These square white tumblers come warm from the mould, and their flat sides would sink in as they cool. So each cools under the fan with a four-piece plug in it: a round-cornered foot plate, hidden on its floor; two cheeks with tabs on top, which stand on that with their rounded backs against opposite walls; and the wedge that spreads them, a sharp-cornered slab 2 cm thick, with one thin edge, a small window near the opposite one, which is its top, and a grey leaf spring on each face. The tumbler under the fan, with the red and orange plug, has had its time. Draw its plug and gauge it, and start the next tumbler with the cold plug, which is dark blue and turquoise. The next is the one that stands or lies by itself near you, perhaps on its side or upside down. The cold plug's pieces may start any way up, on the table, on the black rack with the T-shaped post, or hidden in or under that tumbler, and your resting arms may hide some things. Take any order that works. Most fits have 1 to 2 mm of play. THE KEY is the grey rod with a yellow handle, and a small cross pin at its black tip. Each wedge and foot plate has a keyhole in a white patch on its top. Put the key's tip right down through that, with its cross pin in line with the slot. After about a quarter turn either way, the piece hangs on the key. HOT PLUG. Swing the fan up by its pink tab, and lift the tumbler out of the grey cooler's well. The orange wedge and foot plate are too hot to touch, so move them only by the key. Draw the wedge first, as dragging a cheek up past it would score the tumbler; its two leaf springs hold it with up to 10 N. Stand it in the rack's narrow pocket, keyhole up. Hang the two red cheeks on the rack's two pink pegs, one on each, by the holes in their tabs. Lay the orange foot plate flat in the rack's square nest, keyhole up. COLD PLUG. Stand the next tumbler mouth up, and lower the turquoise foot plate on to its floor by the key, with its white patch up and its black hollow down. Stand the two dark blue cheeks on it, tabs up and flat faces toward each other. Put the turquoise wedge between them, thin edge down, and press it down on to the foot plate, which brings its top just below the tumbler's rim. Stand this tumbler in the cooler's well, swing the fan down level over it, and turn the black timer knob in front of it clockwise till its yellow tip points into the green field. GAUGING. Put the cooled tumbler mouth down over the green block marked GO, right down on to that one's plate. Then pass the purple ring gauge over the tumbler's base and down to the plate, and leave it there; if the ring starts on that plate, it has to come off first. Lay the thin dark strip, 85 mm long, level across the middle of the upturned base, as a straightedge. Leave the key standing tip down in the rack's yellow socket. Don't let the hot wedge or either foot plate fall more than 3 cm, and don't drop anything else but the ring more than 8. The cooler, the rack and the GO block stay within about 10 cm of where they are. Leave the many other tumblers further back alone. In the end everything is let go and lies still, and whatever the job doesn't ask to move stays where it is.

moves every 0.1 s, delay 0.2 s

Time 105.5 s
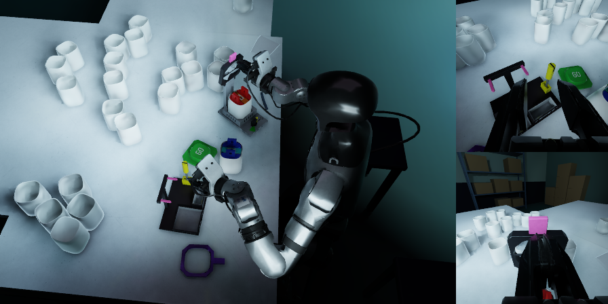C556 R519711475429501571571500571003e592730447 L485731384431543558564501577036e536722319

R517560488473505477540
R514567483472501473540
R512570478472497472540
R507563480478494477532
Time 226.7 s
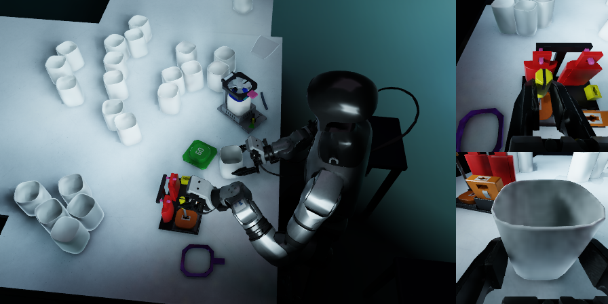C556 R512764414405530487487500599071e597736438 L477744368414549512514501599016e541736330

L504463554512530509490
L503479566510515506490
L504493569505498502490
L496511563496482494490
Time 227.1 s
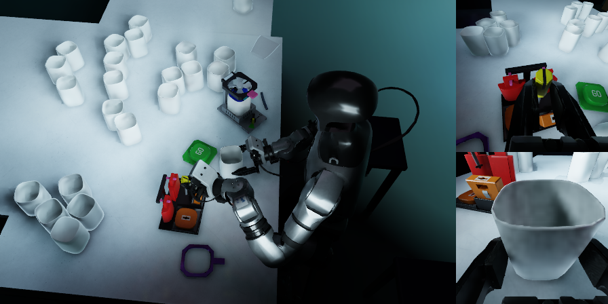C556 R512764414405530487487500599071e597736438 L479730383417537542543493590016e537733335

L486523549487474490490
L485530521485478491490
L490531499488485494490
L495523491493493498490
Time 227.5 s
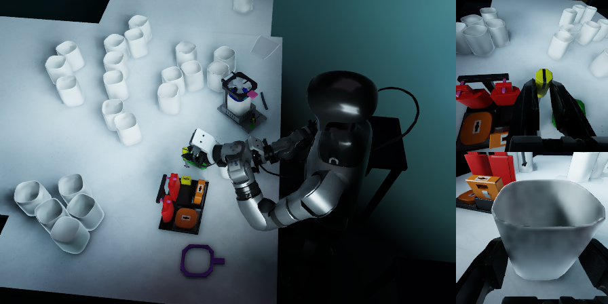C556 R512764414405530487487500599071e597736438 L477733402414545525524493597016e532734354

L499515499
L501507504
L501501504
L501498504
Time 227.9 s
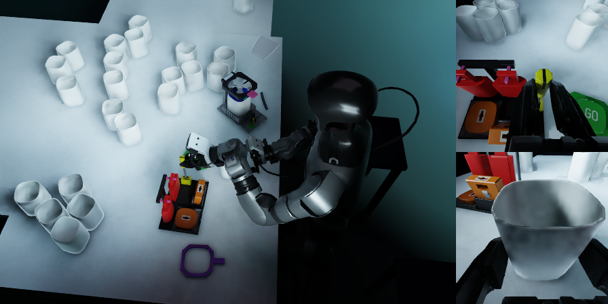C556 R512764414405530487487500599071e597736438 L475742399414550512514500599016e532734357

L501498504
L501498505
L501498504
L500498504
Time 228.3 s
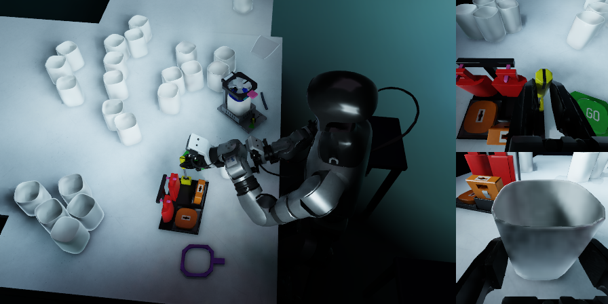C556 R512764414405530487487500599071e597736438 L475742399414550512514501599016e533734357

L500498503
L500498502
L500498501
hold
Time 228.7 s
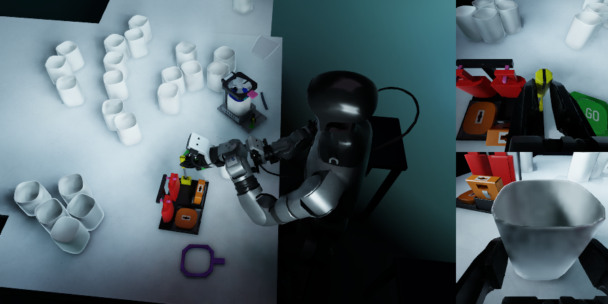C556 R512764414405530487487500599071e597736438 L475742400414550512514501599016e533734357

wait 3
L500502501
L500504501
L500504501
L500506500
L500508499
L501508499
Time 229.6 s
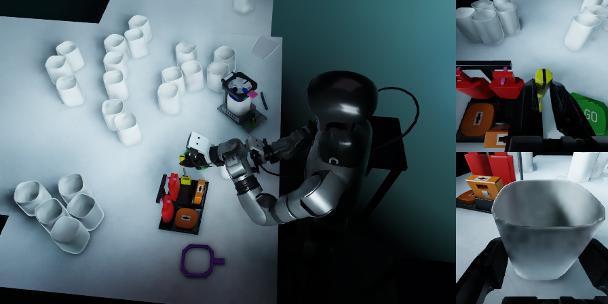C556 R512764414405530487487500599071e597736438 L475741401414549513515500599016e533734357

L501508499
L500508499
L500508499
L500509499
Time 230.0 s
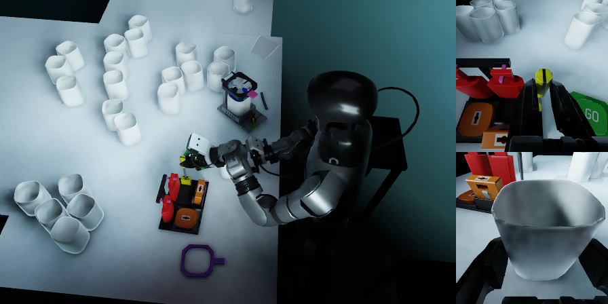C556 R512764414405530487487500599071e597736438 L475743401414549513515500599016e533735357

L501509498
L501510499
L500500500500500500490
L500500500
